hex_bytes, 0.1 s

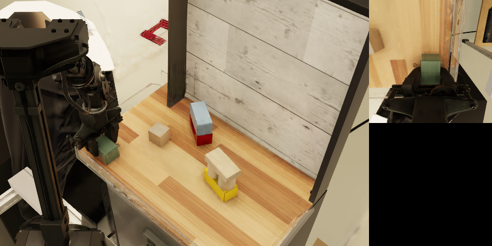R -150 650 541, 0 100 -1, -69 -1 -72, 30. Camera 677, 0 74 67, 100 0 0

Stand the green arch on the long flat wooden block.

8A77B578980D7F580FFFF
